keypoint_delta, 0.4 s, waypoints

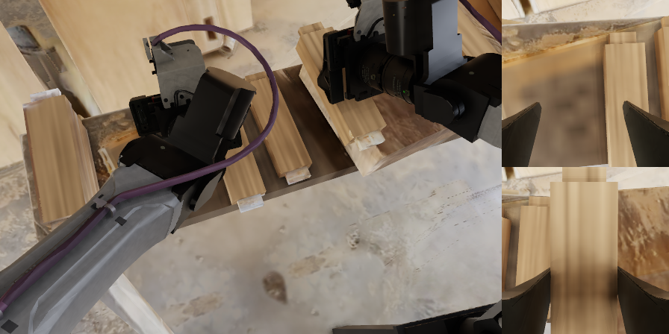R 187 509 375, -30 64 71, 92 0 39, 60. L -47 547 285, -19 63 76, 96 -5 28, 83. Camera 660, 8 92 38, 100 -9 0

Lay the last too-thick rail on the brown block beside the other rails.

R587473524503488507472485503 L574529526500497504494504493
